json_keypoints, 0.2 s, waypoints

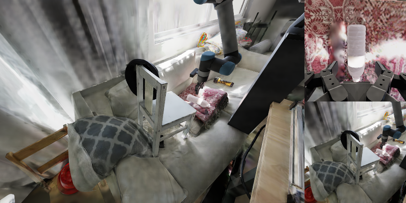R 352 57 257, 0 -11 -99, 1 -99 11, 73. Camera 123 820 822, 52 -51 -68, -74 -67 -6
{"arm": {"points": [351.0, 69.9, 375.8, 351.3, 103.3, 251.5, 351.7, 10.8, 261.5]}}

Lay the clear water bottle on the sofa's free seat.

{"arm": {"points": [351.3, 70.5, 373.7, 351.6, 103.7, 249.3, 352.2, 11.1, 259.5]}}
